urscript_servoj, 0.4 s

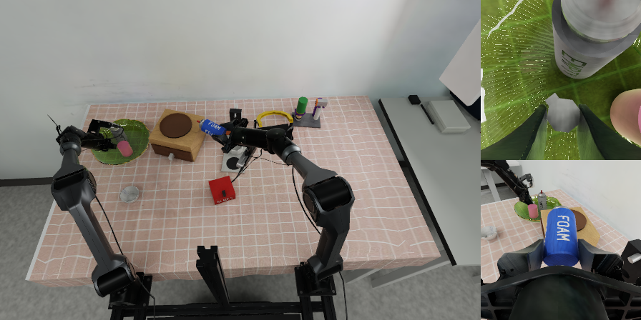R joints 19 104 -74 88 35 74, 436 -8 232, 50 78 -37, 85 -52 4, 46. L joints 26 140 -117 -28 51 56, 551 468 38, 47 -15 -87, -29 -96 1, 22. Camera -158 -44 950, 55 -3 -83, -6 -100 0
servoj([0.3297, 1.8195, -1.2958, 1.5297, 0.6141, 1.2952]) # right
rq_move(140) # right
servoj([0.4519, 2.4475, -2.0507, -0.4909, 0.8935, 0.9822]) # left
rq_move(199) # left

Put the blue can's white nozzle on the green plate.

servoj([0.5005, 1.8547, -1.3925, 1.5515, 0.4170, 1.7117]) # right
rq_move(170) # right
servoj([0.4551, 2.4541, -2.0175, -0.5301, 0.8606, 1.0155]) # left
rq_move(231) # left
